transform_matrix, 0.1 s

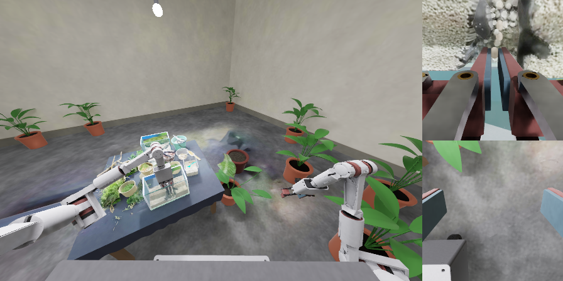R 462 -408 137, 31 1 -95, -2 -100 -2, 78. L 536 256 60, -11 -6 -99, 46 -89 0, 6. Base. Camera 106 1 716, 84 0 -55, 0 -100 0
right matrix: 0.952 -0.025 0.306 0.462 -0.028 -1.000 0.007 -0.408 0.306 -0.015 -0.952 0.137; gripper: 0.078
left matrix: 0.883 0.456 -0.114 0.536 0.452 -0.890 -0.058 0.256 -0.128 -0.001 -0.992 0.060; gripper: 0.006
base: 0.000 0.000 0.000

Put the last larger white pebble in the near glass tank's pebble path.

right matrix: 0.952 -0.025 0.305 0.461 -0.028 -1.000 0.007 -0.408 0.305 -0.015 -0.952 0.137
left matrix: 0.883 0.455 -0.113 0.536 0.452 -0.890 -0.057 0.257 -0.126 -0.001 -0.992 0.058; gripper: 0.004
